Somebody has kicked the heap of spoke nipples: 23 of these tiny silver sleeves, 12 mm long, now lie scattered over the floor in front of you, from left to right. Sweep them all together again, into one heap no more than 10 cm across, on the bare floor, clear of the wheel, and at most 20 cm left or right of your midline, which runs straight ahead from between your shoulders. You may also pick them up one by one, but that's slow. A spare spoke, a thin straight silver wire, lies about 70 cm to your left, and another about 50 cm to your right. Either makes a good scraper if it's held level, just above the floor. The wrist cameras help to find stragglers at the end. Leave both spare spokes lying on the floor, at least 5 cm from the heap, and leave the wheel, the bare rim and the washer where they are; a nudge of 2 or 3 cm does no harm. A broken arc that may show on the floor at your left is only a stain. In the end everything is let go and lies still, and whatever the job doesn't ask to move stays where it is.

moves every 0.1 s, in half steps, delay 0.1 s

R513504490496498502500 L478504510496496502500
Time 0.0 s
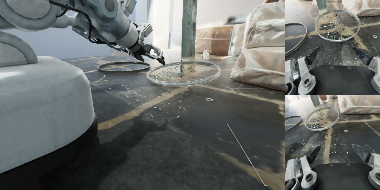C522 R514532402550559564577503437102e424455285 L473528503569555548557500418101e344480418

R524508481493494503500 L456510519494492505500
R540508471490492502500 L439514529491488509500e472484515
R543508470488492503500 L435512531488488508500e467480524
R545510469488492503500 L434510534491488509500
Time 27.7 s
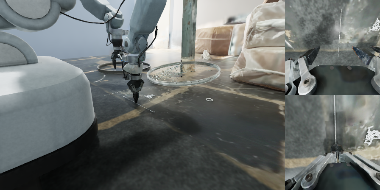C522 R490591431499600499576502565006e526440391 L463558489500600502567502426101e391432512

R500494500500500500509
R500472500500500500530
R503450501500500500526
R506420499503500501540e530430498
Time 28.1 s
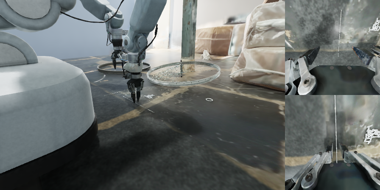C522 R490588430499600498576502565030e527437391 L463558489500600502567502426101e391432512

R508400492503498501531e534410493
R511394486500498500540
R508398483498498501531
R505420491501498502530
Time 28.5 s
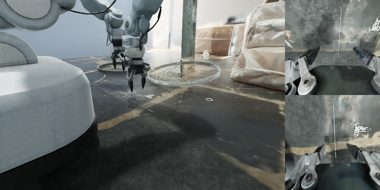C522 R493570428499600498576501565077e533422389 L463558489500600502567502426101e391432512

R503442497501500502517e503430512
R498472495500500500509e494454520
R503488501
R498500496
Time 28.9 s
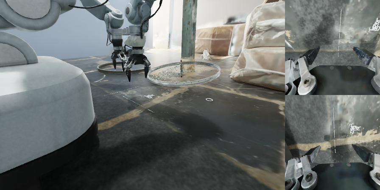C522 R493560427499600499576501565101e535411389 L463558489500600502567502426101e391432512

hold
hold
hold
hold
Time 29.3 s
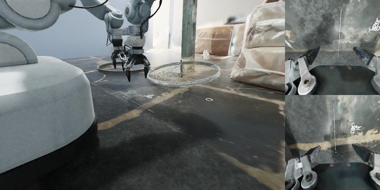C522 R493560427499600499576501565101e535411389 L463558489500600502567502426101e391432512

hold
hold
hold
hold
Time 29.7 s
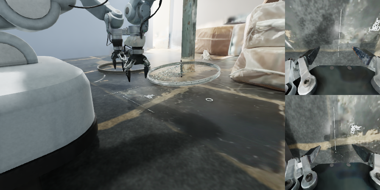C522 R493560427499600499576501565101e535411389 L463558489500600502567502426101e391432512

hold
hold
hold
hold
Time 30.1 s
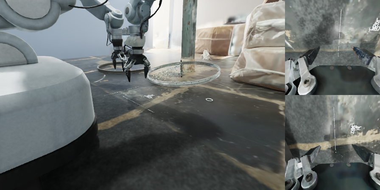C522 R493560427499600499576501565101e535411389 L463558489500600502567502426101e391432512

done
